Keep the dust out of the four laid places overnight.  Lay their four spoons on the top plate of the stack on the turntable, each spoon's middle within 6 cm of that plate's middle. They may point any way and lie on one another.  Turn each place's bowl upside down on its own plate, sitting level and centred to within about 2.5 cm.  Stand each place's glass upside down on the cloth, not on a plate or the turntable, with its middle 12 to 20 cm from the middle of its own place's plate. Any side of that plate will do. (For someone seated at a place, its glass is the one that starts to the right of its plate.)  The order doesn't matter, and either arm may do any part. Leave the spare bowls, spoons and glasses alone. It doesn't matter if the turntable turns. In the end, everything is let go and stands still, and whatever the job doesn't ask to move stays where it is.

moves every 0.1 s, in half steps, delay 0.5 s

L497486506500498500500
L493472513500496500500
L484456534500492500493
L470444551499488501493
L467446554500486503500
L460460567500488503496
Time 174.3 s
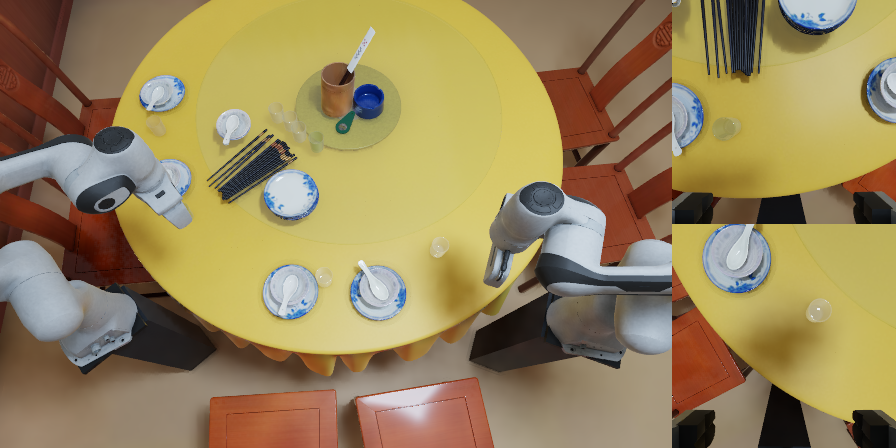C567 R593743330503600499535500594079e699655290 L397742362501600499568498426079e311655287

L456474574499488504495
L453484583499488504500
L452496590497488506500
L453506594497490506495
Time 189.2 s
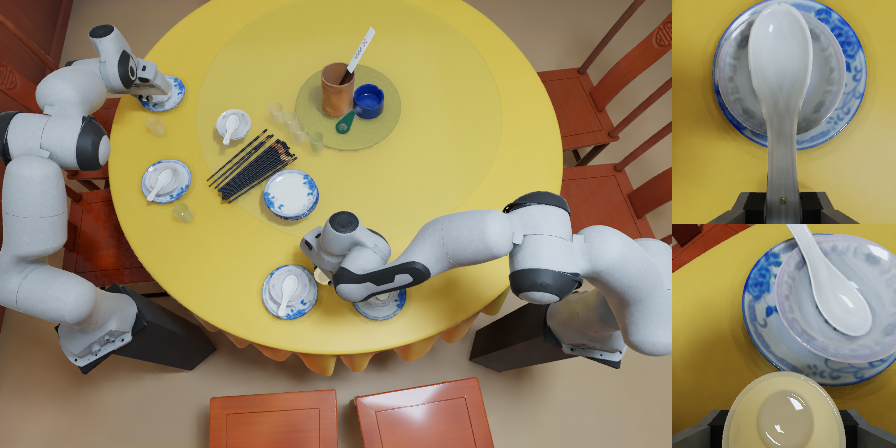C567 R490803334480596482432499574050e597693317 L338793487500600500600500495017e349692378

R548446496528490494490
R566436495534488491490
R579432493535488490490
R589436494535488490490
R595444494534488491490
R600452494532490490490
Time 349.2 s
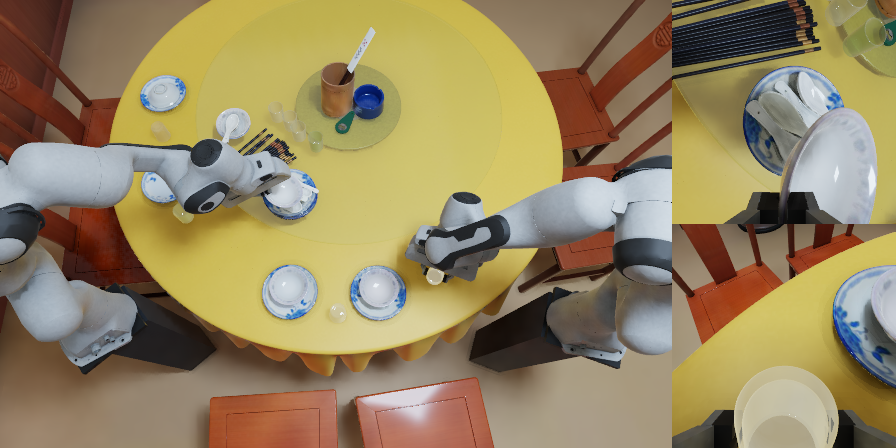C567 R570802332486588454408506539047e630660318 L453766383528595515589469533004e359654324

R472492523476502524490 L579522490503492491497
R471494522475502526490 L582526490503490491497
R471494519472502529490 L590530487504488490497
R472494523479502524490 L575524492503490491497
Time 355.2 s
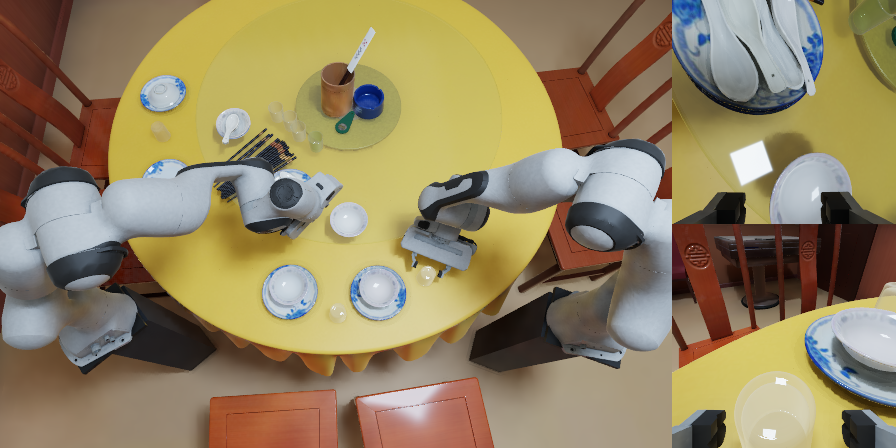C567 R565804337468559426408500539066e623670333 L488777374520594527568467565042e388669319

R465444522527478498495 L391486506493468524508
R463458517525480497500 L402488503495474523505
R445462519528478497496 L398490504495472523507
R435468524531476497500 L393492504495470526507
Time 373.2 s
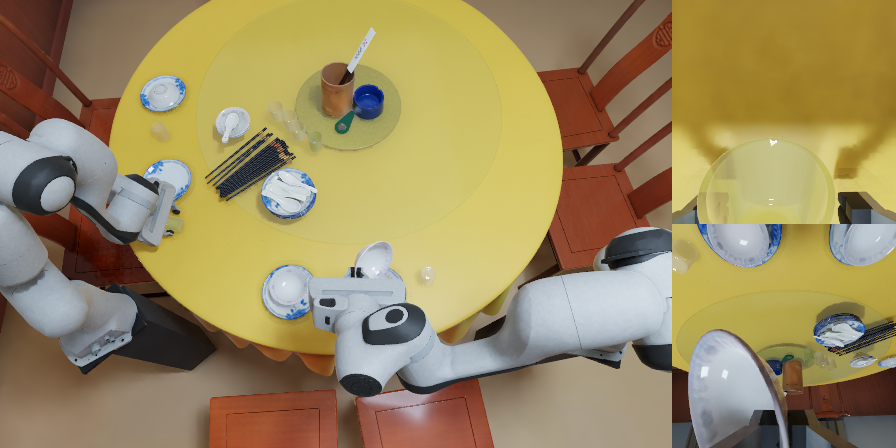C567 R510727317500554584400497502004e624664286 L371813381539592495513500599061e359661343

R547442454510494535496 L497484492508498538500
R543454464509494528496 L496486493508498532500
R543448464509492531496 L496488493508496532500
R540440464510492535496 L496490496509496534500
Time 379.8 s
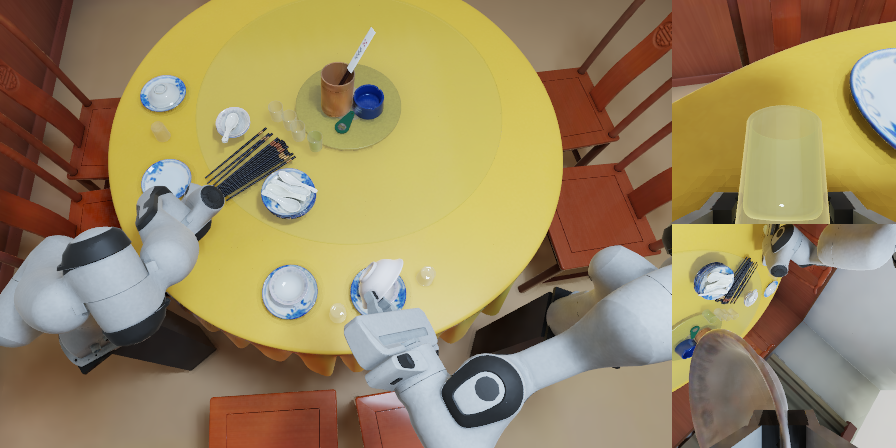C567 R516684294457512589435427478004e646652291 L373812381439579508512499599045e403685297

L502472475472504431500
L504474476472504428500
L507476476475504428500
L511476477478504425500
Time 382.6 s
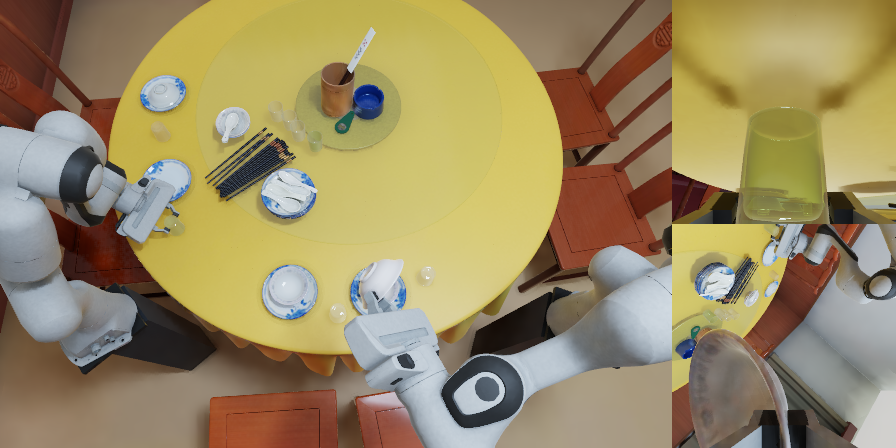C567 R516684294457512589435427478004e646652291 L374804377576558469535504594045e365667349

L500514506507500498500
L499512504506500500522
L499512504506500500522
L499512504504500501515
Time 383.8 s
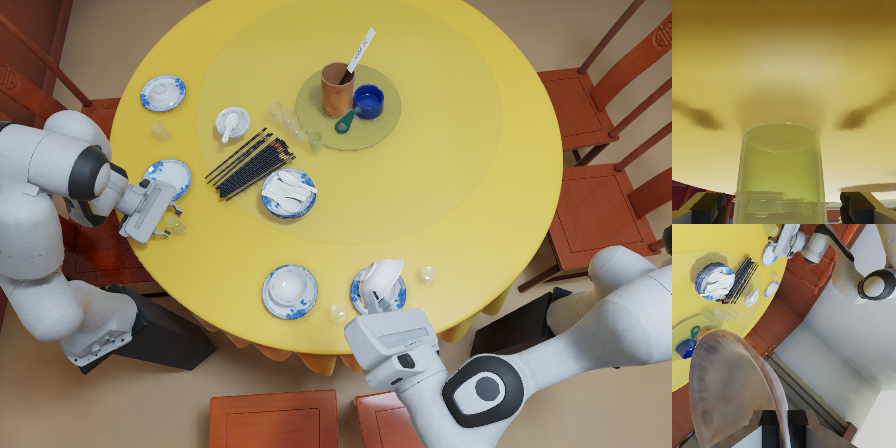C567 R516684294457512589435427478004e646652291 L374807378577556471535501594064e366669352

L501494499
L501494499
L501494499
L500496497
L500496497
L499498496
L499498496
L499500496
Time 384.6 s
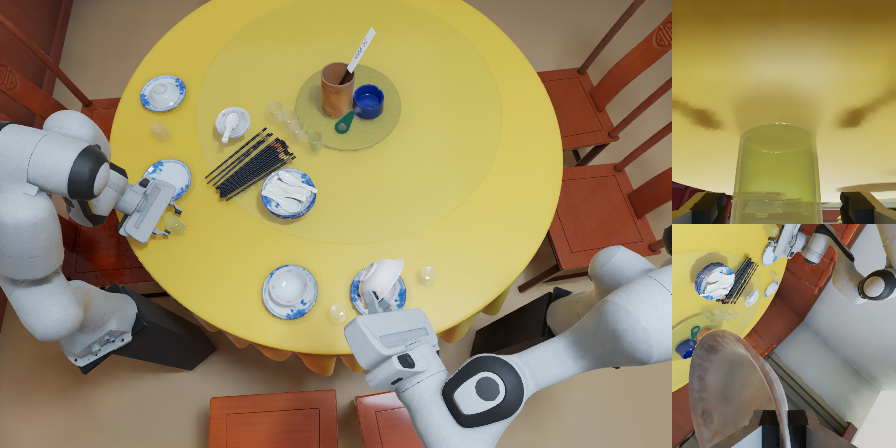C567 R516684294457512589435427478004e646652291 L374807379577557471535500594064e366669352

hold
hold
hold
L490492504
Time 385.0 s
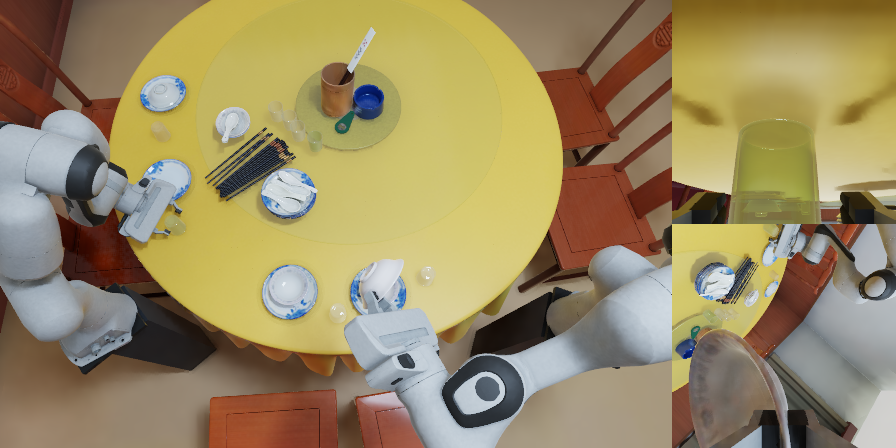C567 R516684294457512589435427478004e646652291 L374806379577556471535500594064e366669352

L482482507
L469462515501502499500
L462444522
L493428527510506498500
L526420528518512498500
L564426520524516498500
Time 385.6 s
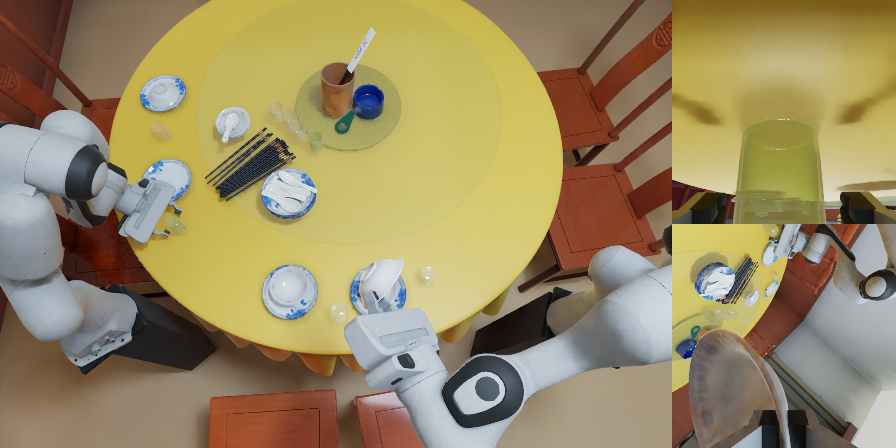C567 R516684294457512589435427478004e646652291 L373806378577557471535500594064e365668352

L586434509525518500500
L596442499525520500500
L571460493518514501500
L569462492518514498500
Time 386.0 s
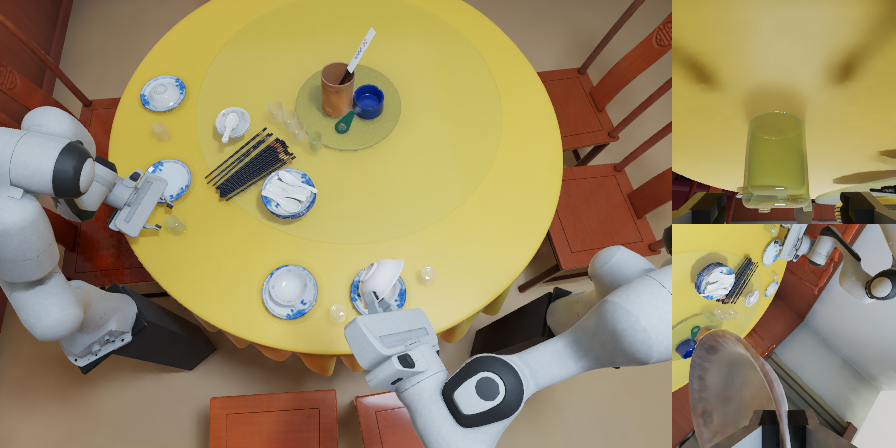C567 R516684294457512589435427478004e646652291 L369801381577557471536498593064e361665350

L571462493521514498500
L582458493523516497500
L569466495520512497500
L572464492518512495500
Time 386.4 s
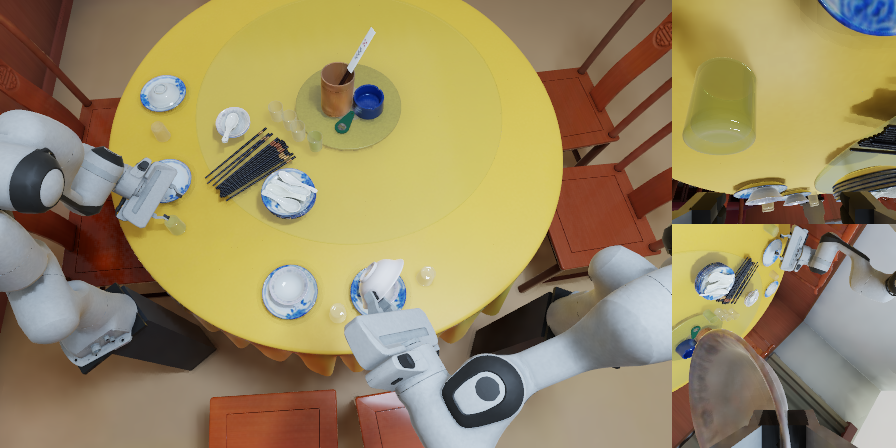C567 R516684294457512589435427478004e646652291 L380790385574561473545484588064e354657338

L575464492521512495500
L585460490524514493500
L571468490520512494500
L572464489521514493500
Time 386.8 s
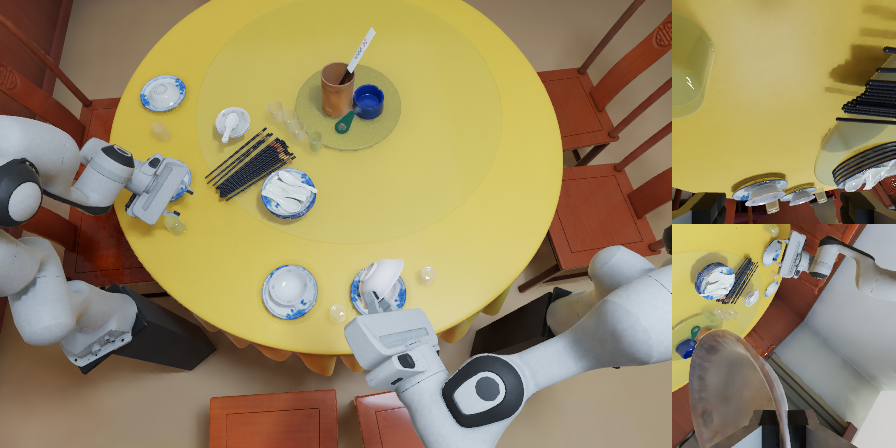C567 R516684294457512589435427478004e646652291 L390785385572564474552475582064e349653332

L573462490524516493500
L583456492525518491500
L571466493521514493500
L589456492524518490500
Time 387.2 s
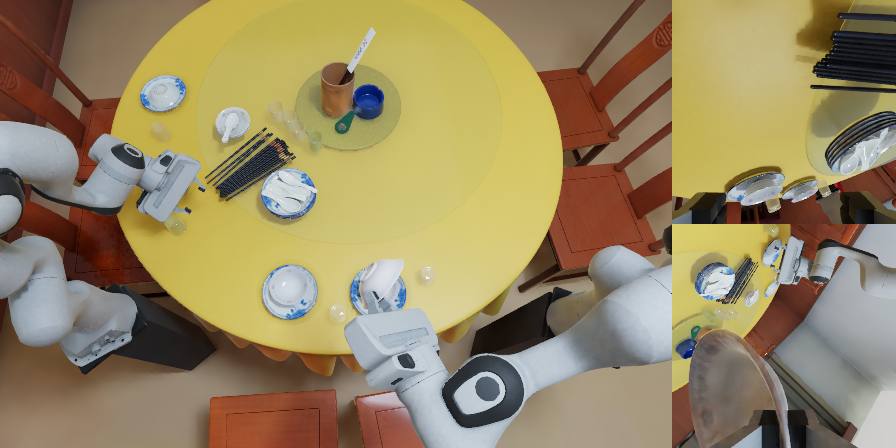C567 R516684294457512589435427478004e646652291 L399780384572565475556467576064e346652328

L607446487531522488500
L627432481535526487500
L641424475538528484500
L644420470537530483496
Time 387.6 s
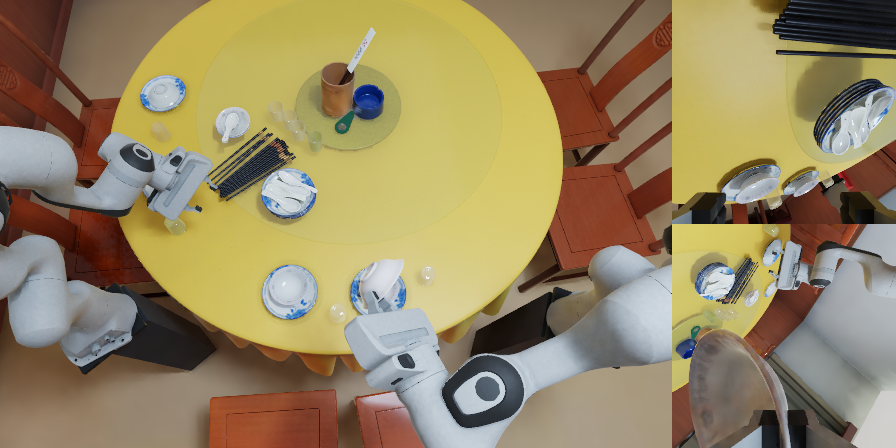C567 R516684294457512589435427478004e646652291 L409774383572565477560458568064e343651324

L640420468536530480500
L637420465535532481500
L634422463535532481505
L632420458534532480500
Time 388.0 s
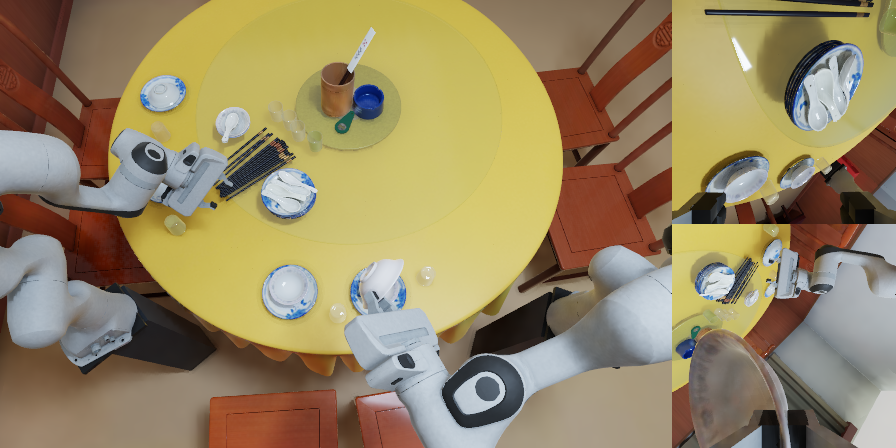C567 R516684294457512589435427478004e646652291 L424765381573565479564445553064e341650321

L634420454535532478500
L632420450532532478500
L631422446532532478500
L629424442532532478500
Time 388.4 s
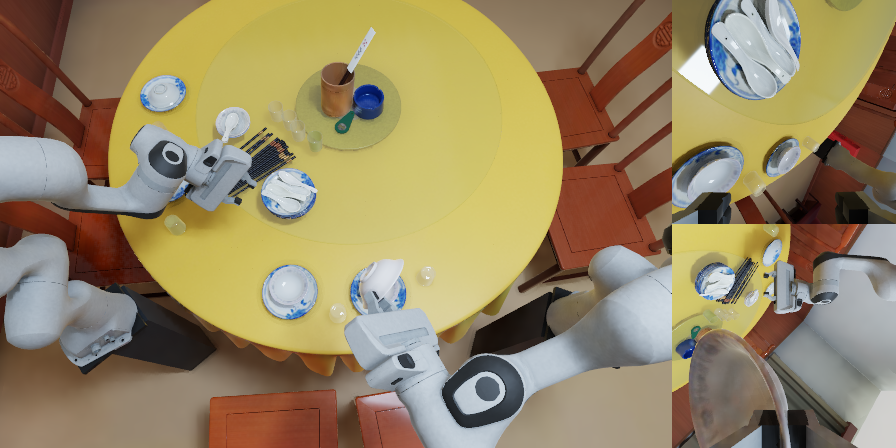C567 R516684294457512589435427478004e646652291 L444751376576561479565431532058e342650319

L631428440532532478500
L628430435529532478500
L628430432529532478500
L623430425528532477500
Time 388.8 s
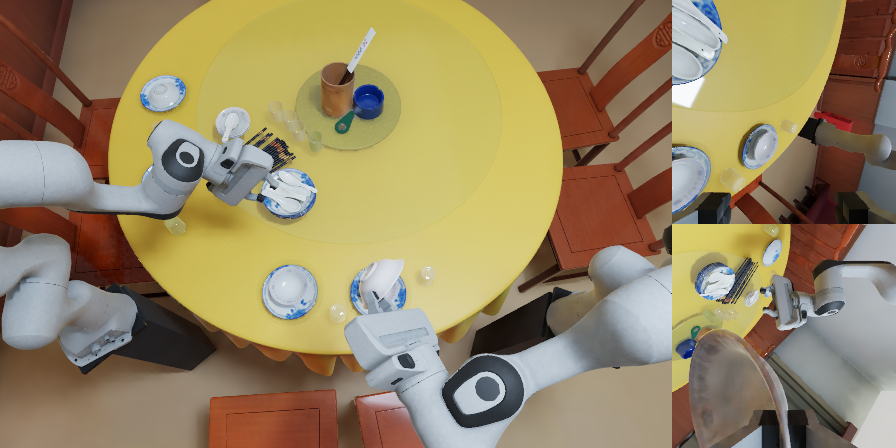C567 R516684294457512589435427478004e646652291 L461737369579556476560420509058e344650318

L622428418528534477500
L616428409525534477500
L610428404525536477500
L602430395525536477500
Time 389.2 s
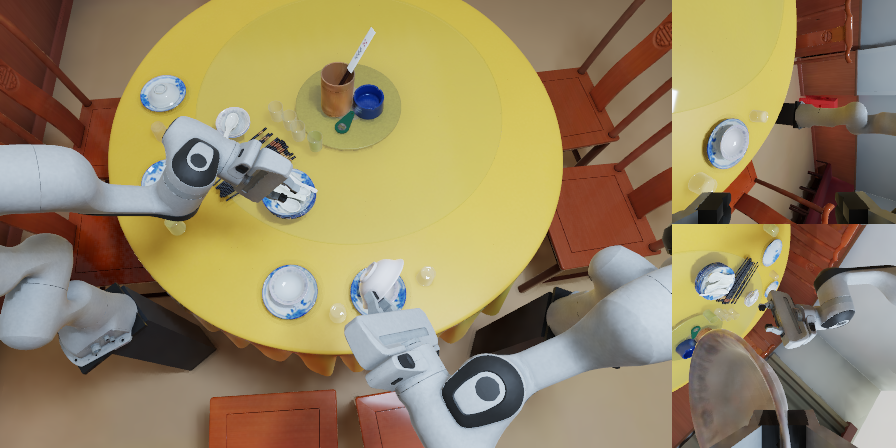C567 R516684294457512589435427478004e646652291 L477722359581551472549414488058e346650316

L595430388524538476500
L583434377524540476500
L573438370524540476500
L559456382520534480500
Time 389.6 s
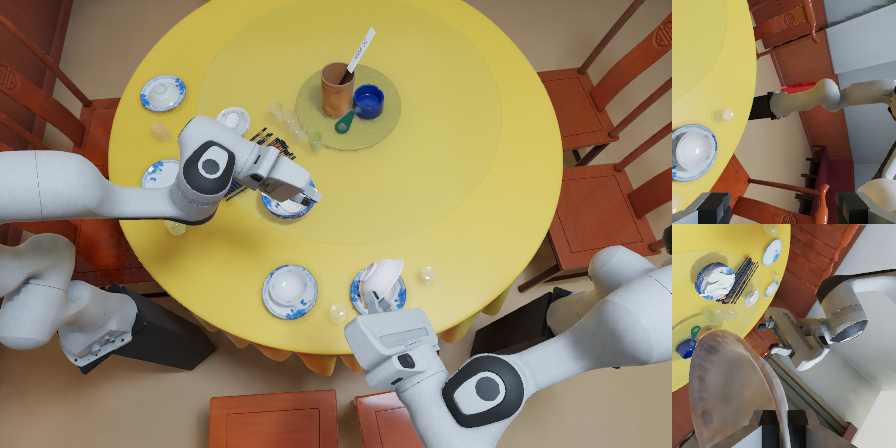C567 R516684294457512589435427478004e646652291 L489709350583546467537412471058e350650315

L547476400515528484500
L537492422511524489500
L530502437508520491500
L529506447507518493500
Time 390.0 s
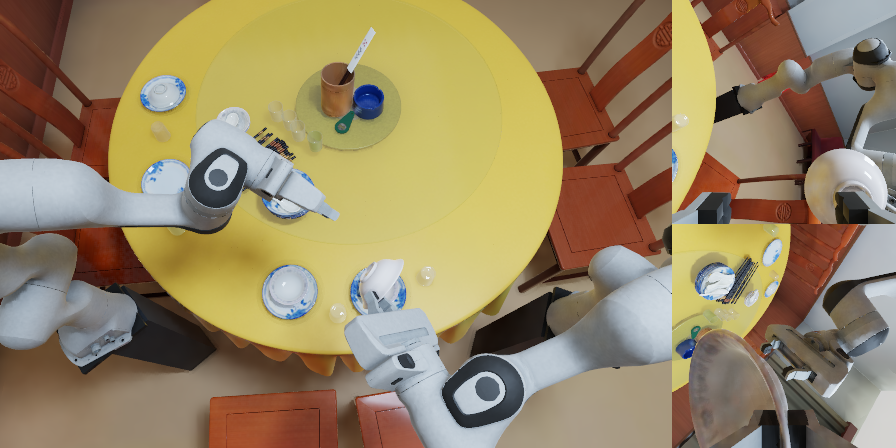C567 R516684294457512589435427478004e646652291 L500695335582539459520412456058e353651313

L528510454506514494500
L528510457504514496500
L526512459503512497500
L526514459501512496500
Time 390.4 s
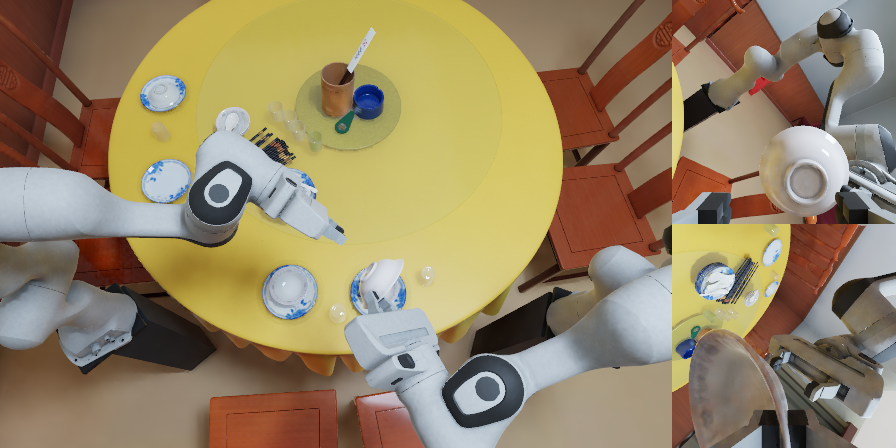C567 R516684294457512589435427478004e646652291 L505686319580535451504416446058e354651311

L526514459501512496500
L526514459501512496500
L526514461501512496500
L525516466500510497500
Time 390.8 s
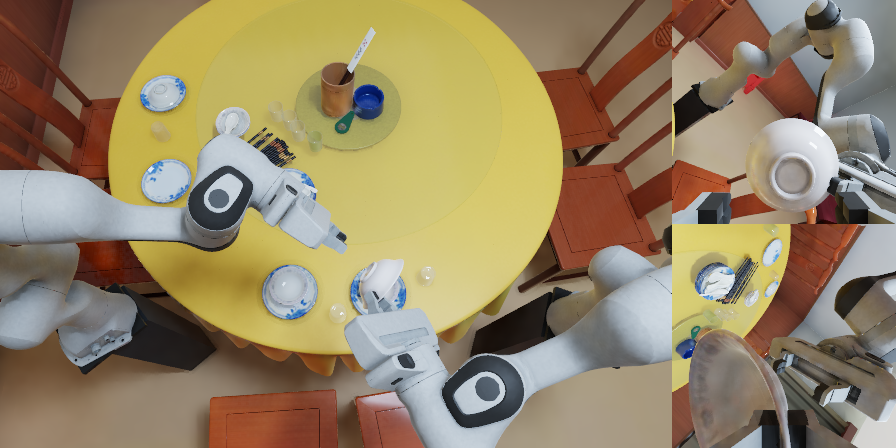C567 R516684294457512589435427478004e646652291 L505684315579534449500417444058e354651310

L525516471499508499500
L524516476500508500500
L522516477500508500500
L522518477500508500500
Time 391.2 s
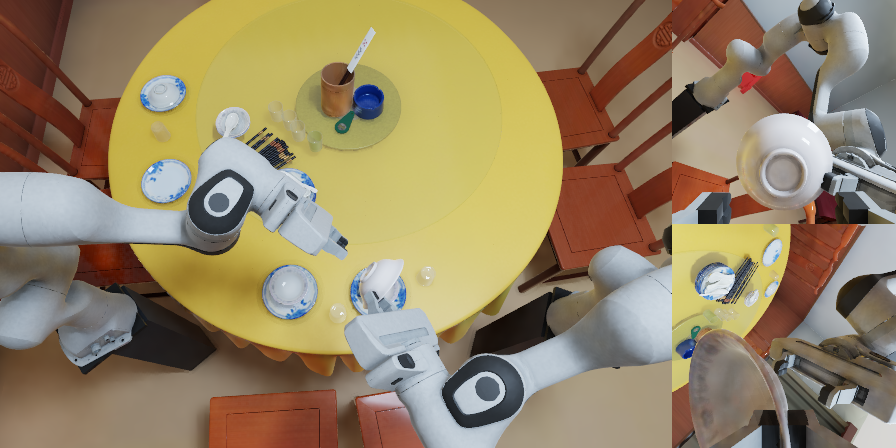C567 R516684294457512589435427478004e646652291 L506684313579533448497418443058e354651310

L522518477500508500500
L522516480500506500500
L518512487
L511504494
hold
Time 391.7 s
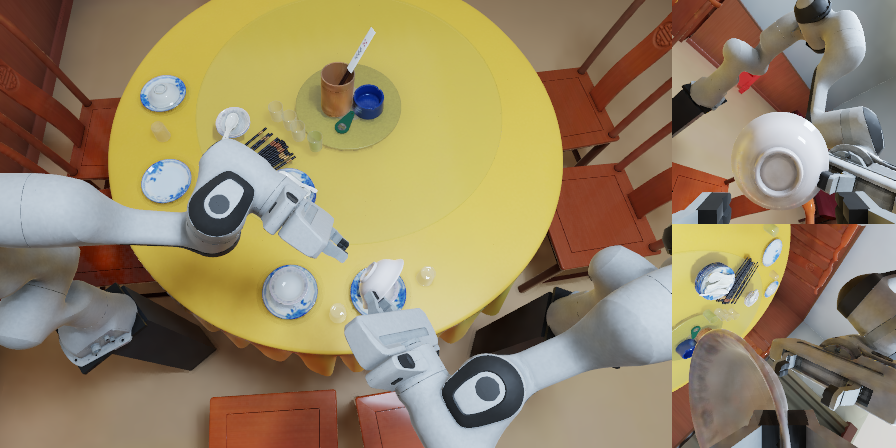C567 R516684294457512589435427478004e646652291 L506683311578533447496418442058e355651310

L497496503
L494496503
L493498504
L493498504
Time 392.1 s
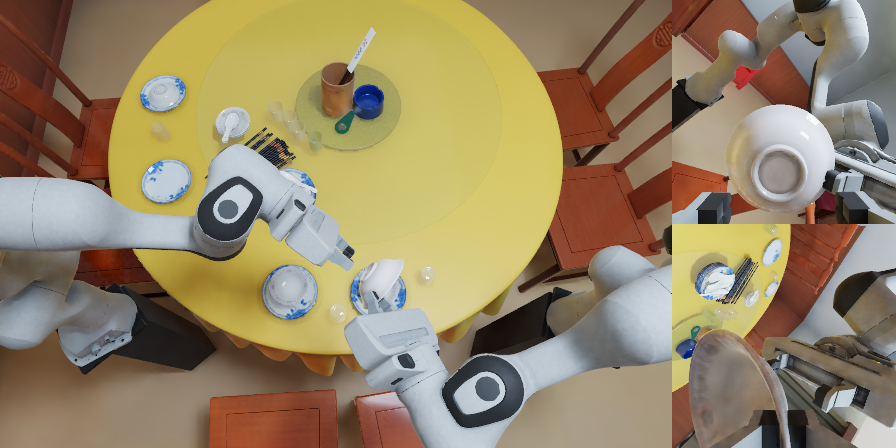C567 R516684294457512589435427478004e646652291 L509686308577533445494419442058e358652309

L493498502
L493498499
L493498499
L493498499
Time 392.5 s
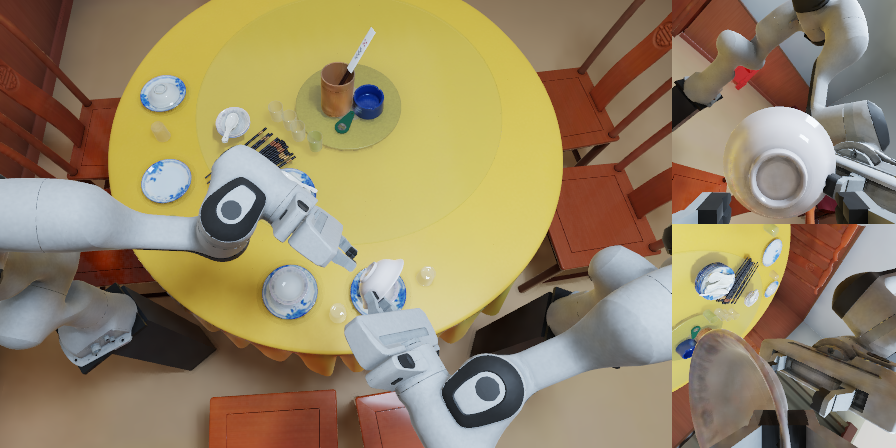C567 R516684294457512589435427478004e646652291 L510686308577533445494419442058e359652309

L493500499
L493502499
L494502497
L496504499
L496504499
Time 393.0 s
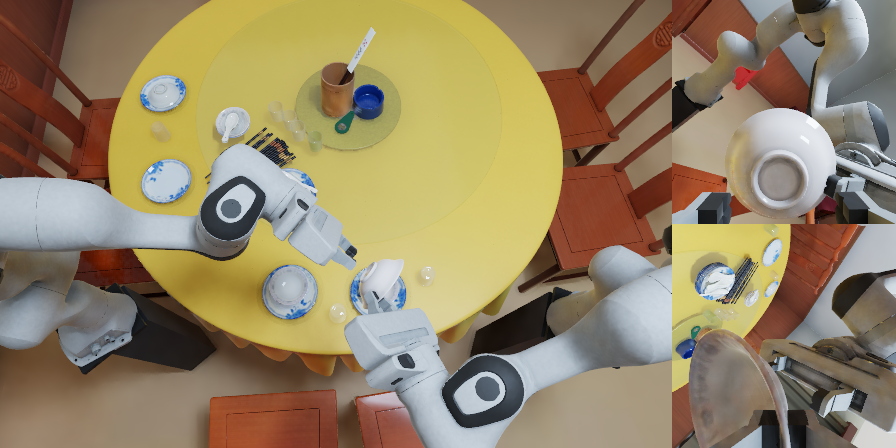C567 R516684294457512589435427478004e646652291 L510686309577533445494418442058e359652309

L496502499
L499502499
hold
hold
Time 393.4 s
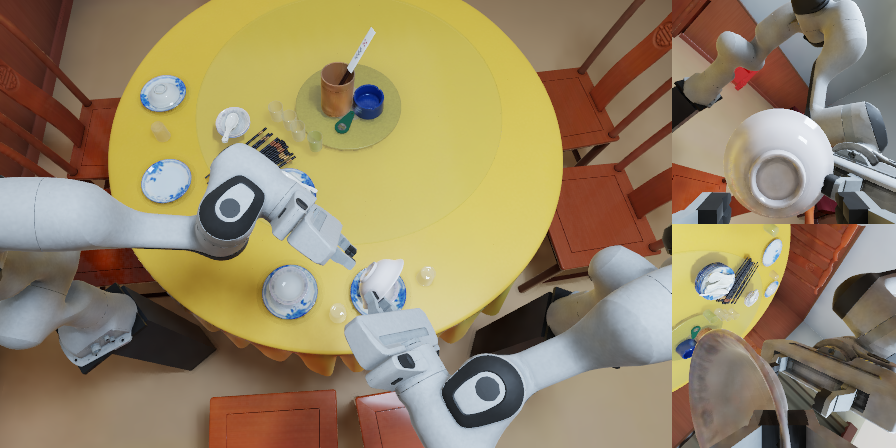C567 R516684294457512589435427478004e646652291 L509685309577533445494418443058e358652309

hold
hold
L506502497
L510506496
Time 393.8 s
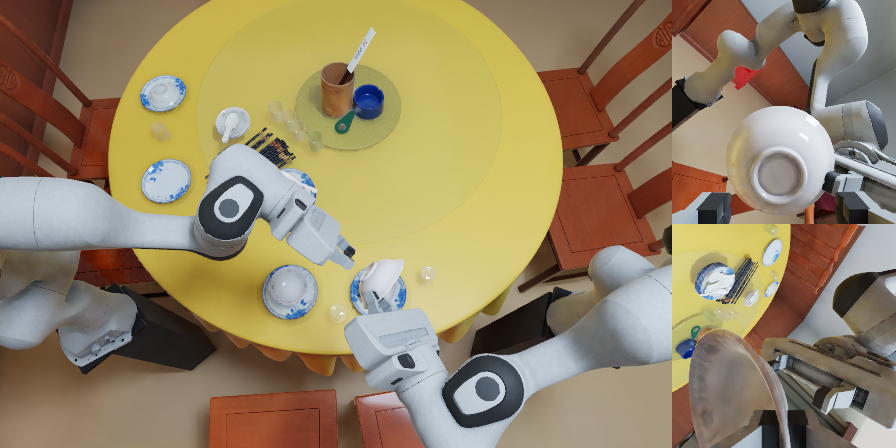C567 R516684294457512589435427478004e646652291 L509686309577533445494418443058e358652309

L514508494
L517510494
L523512494499498499500
L525514494
L528516494
L531514494
L531512494
L535508492
L538506492
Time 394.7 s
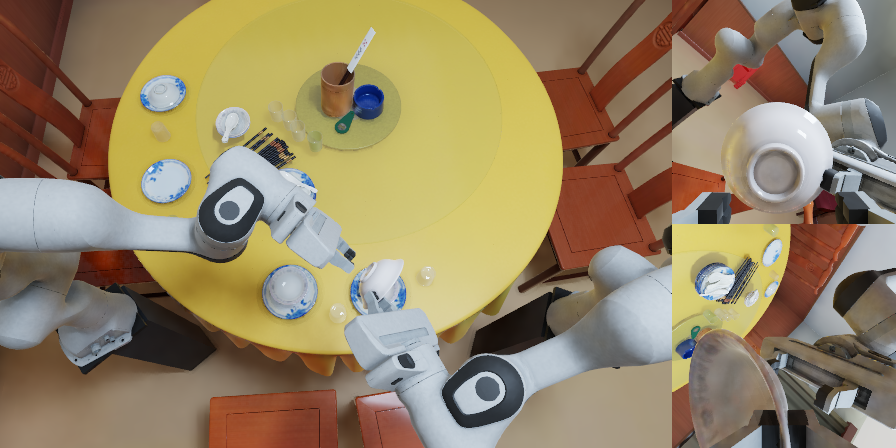C567 R516684294457512589435427478004e646652291 L509686307576533444493418443058e358652309

L540506494
L542506494
L542508494
L542506494
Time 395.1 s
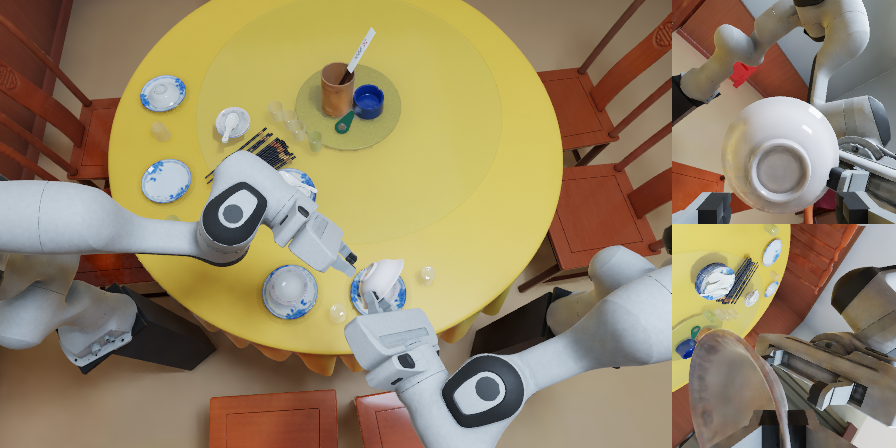C567 R516684294457512589435427478004e646652291 L510688306576532444493418443058e359652309

L537504497
L534502500
L530502501
L528502502
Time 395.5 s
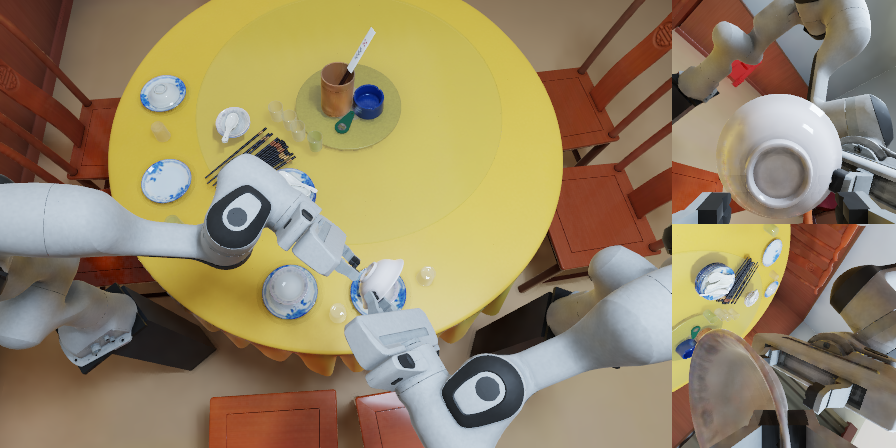C567 R516684294457512589435427478004e646652291 L511689305576532443493418444058e361653308

L527502504
L527502504
L524502501
L518502501
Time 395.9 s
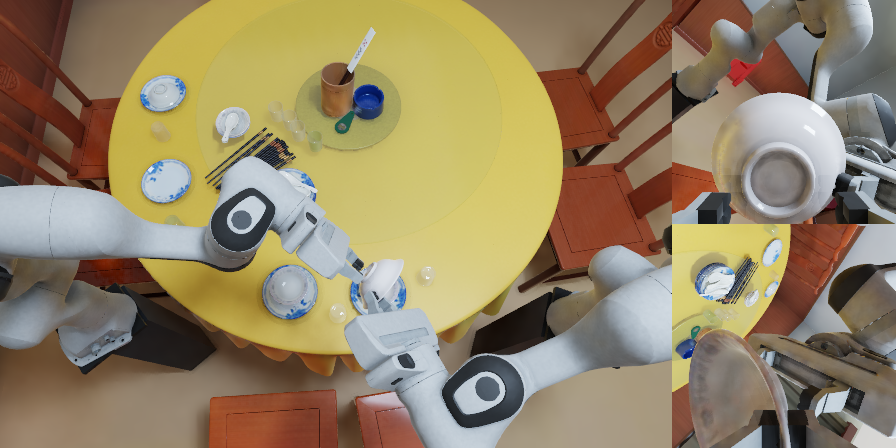C567 R516684294457512589435427478004e646652291 L513689304576532443493418444058e362653308

L510500501
L504498501
L500498503
L496498501
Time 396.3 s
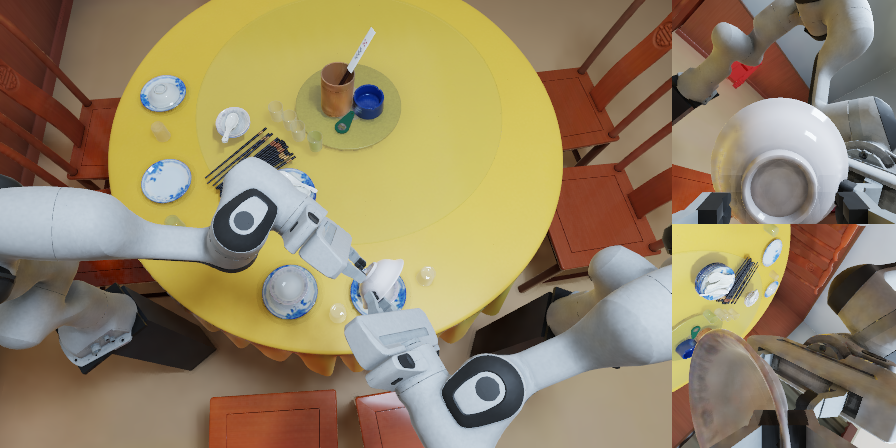C567 R516684294457512589435427478004e646652291 L514689304577532444493418443058e364653308

L494498503
L494500503
L494500503
L496500501
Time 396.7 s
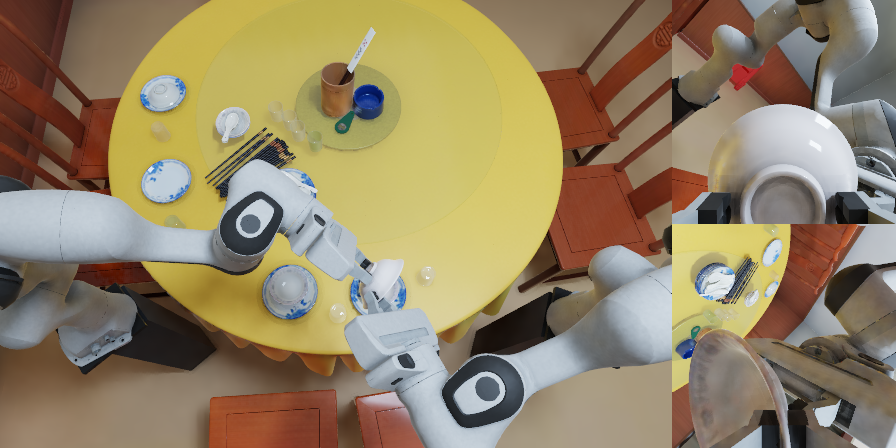C567 R516684294457512589435427478004e646652291 L517690304577532445494418443058e366654307

L494500500
L496500499
L494500497
L494500497
L494500497
L494500497
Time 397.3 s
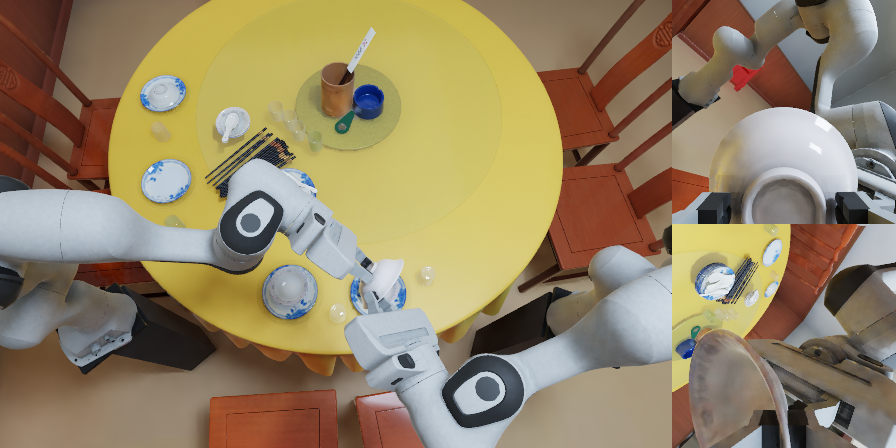C567 R516684294457512589435427478004e646652291 L517690304577532446494418443058e366654307

L496500499
L494500500
L494500500
L493500499
L490500499
L491500497
L494500497
L496502499500500500482
L499502499500500500482
L500502500500500500492
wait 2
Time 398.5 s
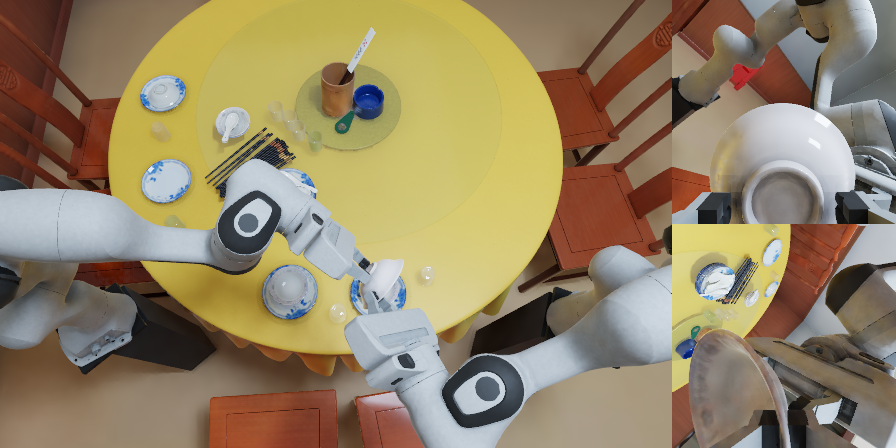C567 R516684294457512589435427478004e646652291 L516690304577532445494418443058e365654307

hold
L500500500500500500487
hold
hold
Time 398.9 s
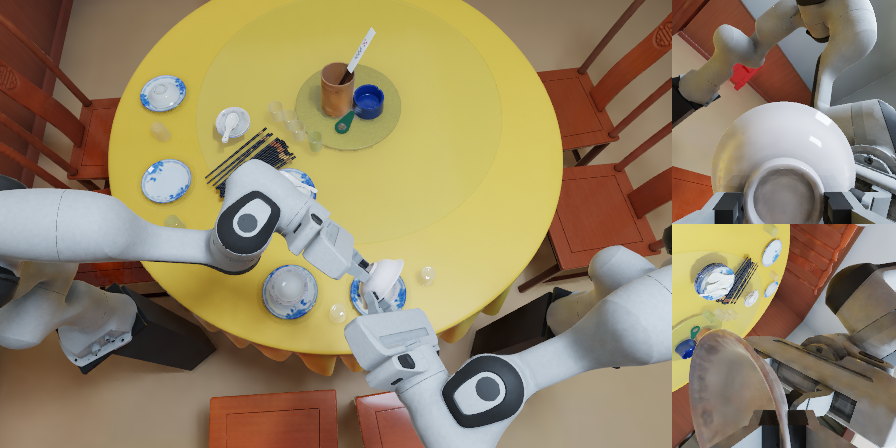C567 R516684293456512589435427478004e646652291 L515690304577532445494418443044e365654307

hold
hold
hold
hold
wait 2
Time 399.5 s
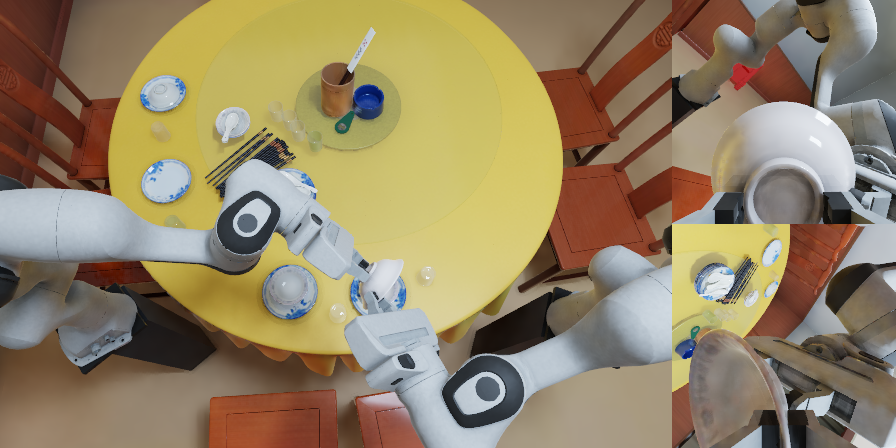C567 R516684293456512589435427478004e646652291 L515690304577532445494418443044e365654307

R500500500500500500536
R500500500500500500536
R500500500500500500529
R500502500500500500508
L501496499
L501494499
L501496499
L501496499
hold
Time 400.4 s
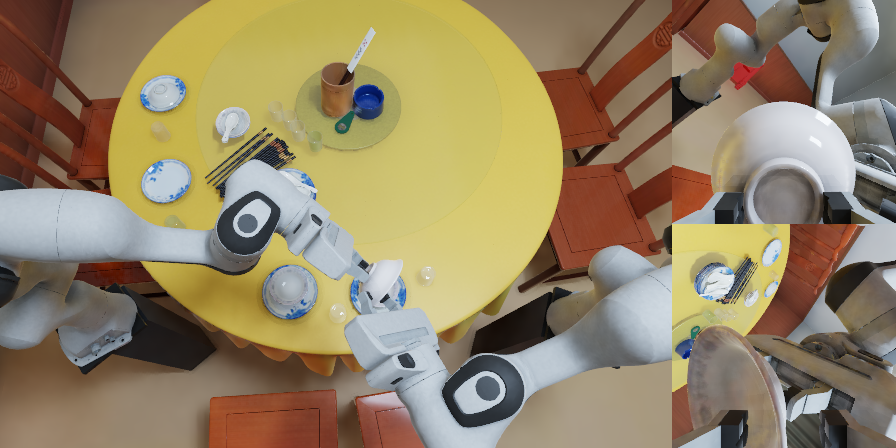C567 R516684294457512589435427478041e646652291 L515690304577532445494418443044e365654307

R505500489 L493494507
R511498477 L483492514
R519496454500502497500 L459490533502496507490
R529496436 L436492549502494516490
R529496442 L437496545503494517490
R522508452497504489500 L426506548502490521490
R512518464495504482500 L419516549502486527490
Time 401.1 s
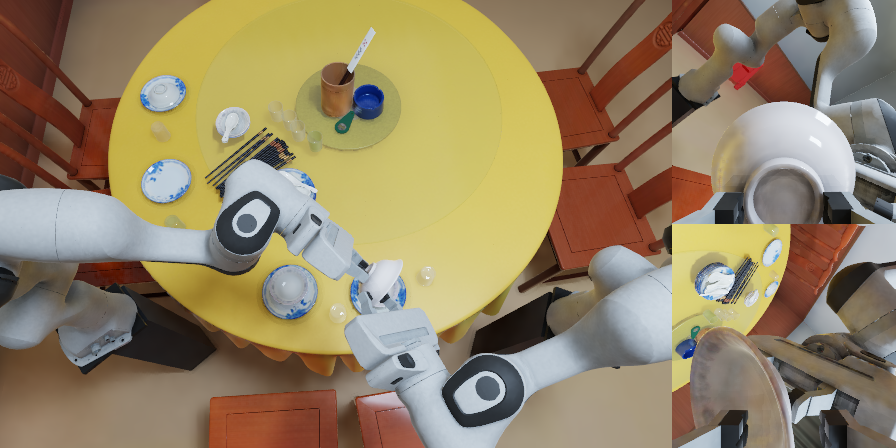C567 R516684293456512589435427478041e647652291 L515690304577532445494418443044e364654307

R505524472495506476500 L414526554502482530490
R493534482497504469500 L410532558500480531490
R481542488498504465500 L409536559499478530490
R470550491499502463500 L409540559499476530490
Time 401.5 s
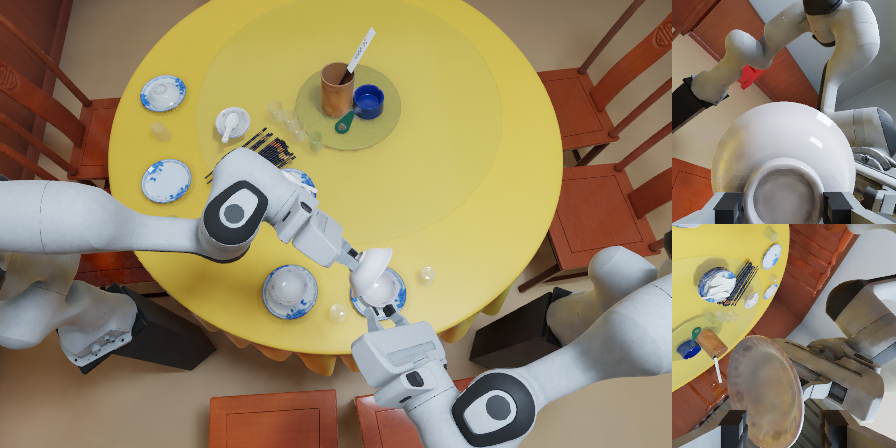C567 R519684286455512589435427477041e647652290 L509688309577536447499418443044e359652309

R467540493498500470500 L427532546499480521490
R462542499498498470495 L429532545500480520490
R458546503498496467495 L429534548499478521490
R456550505498496465500 L423538553499474524490
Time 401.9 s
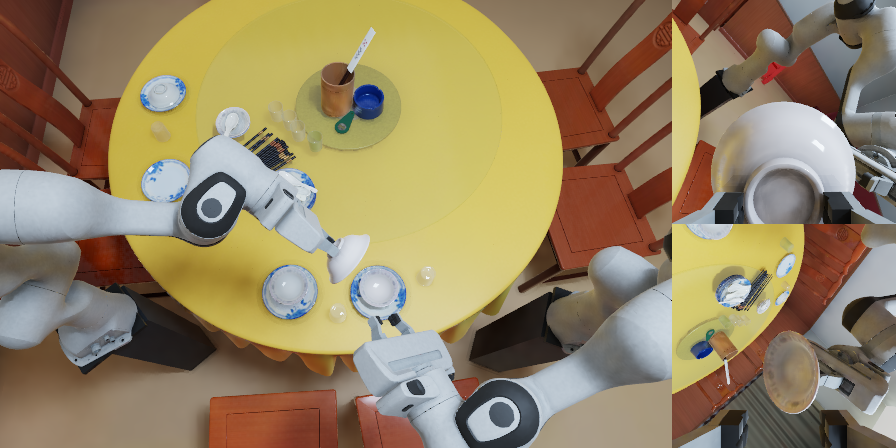C567 R520688284457518588429432479041e647652290 L500690316576545452512419443044e351650311

R460540503498496470500 L434530545499478518490
R458542503498496470500 L433530546500478517490
R458546503498494470500 L430534546499476518490
R453552505497492466500 L424538552497474520490
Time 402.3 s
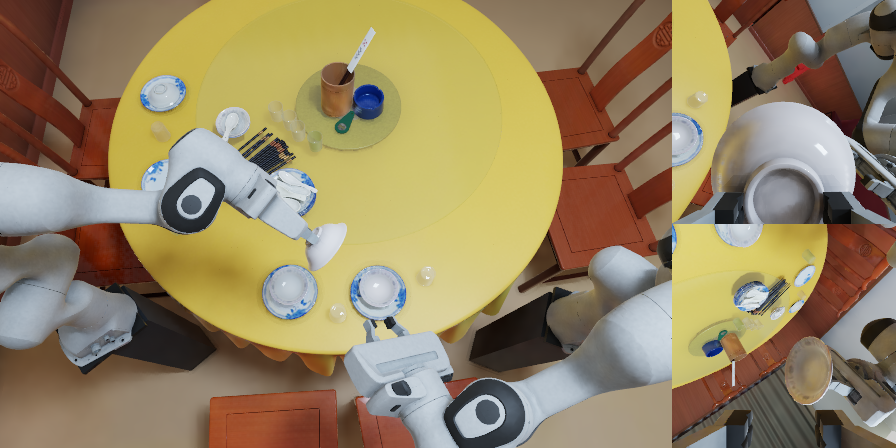C567 R519695284459524588421443479036e645653288 L490695323574553458527420446044e342649313

R458542503498494473500 L437530542499478516490
R456544505498492470500 L434530542499476516490e456502479
R456546505500490469500 L433532543499474516490e456502477
R455552506497488466500 L426538551499472518490
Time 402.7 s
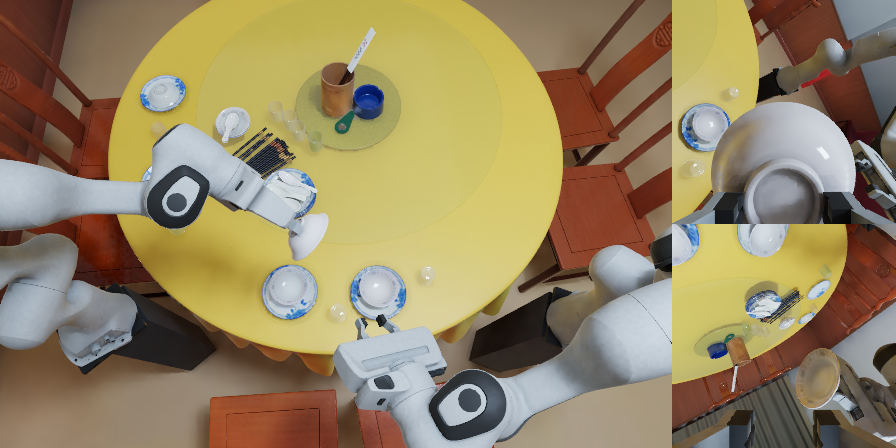C567 R515702286461531587413456477033e641655287 L479700331572560465542423452044e334649314

R459542505498492473500 L438532543502478516490
R458544506498490473500 L437532545499476516490
R455546506498490470500 L434532545499474516490
R452554506498488467500 L427538549499470518490
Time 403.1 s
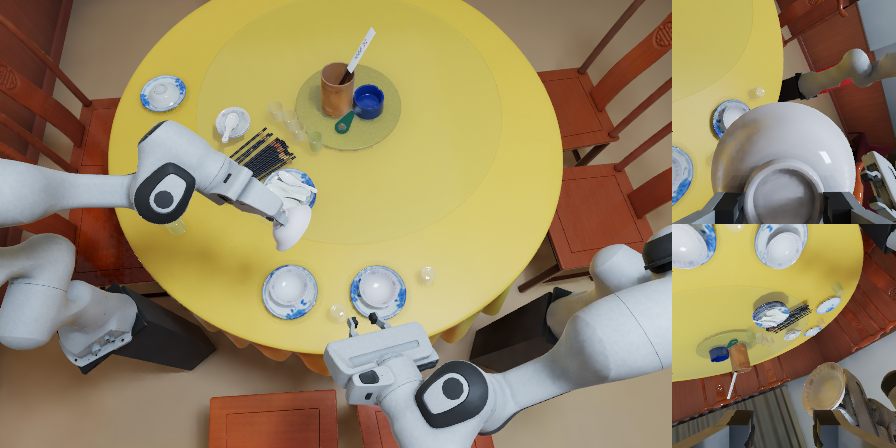C567 R512710288462537585409467473033e638656286 L470706338570565471553425460044e328649314

R456544505498490473500 L440530542500476514490
R453546505498488473496 L437532542499476516490
R452548506498486470500 L436534543499474516490
R451554508497484469500 L429538551497470517490
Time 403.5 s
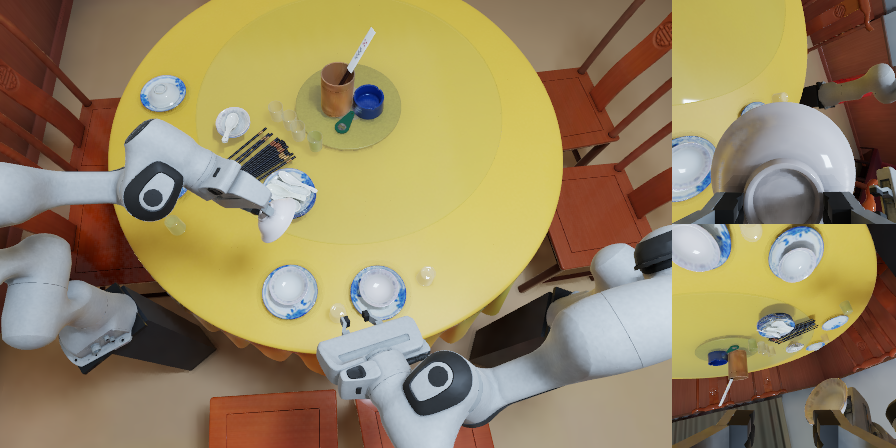C567 R509716290462542583408478469033e635657285 L462710344568570476561429466044e324649311

R456544505498488473505 L441530540497476514490
R455548506498486473500 L438530540497474514490
R452550504498484473500 L436534543496474516490
R451556505498482470500 L429538548496470518490
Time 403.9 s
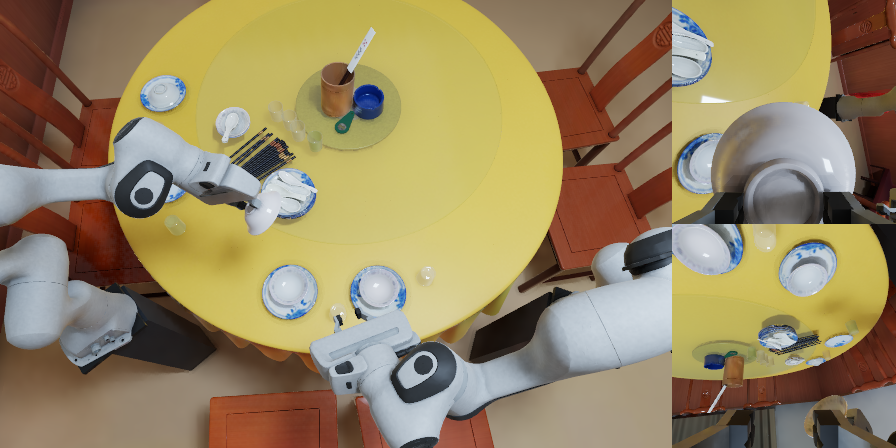C567 R505724292463548580407491463030e631659285 L453717351564575482571433477044e319650309

R455548503498486476500 L440532539497476514490
R453550505497484475500 L438532540497476514490
R452552504497482475500 L436534541496474516490
R449558506497480472500 L429538548496470518490
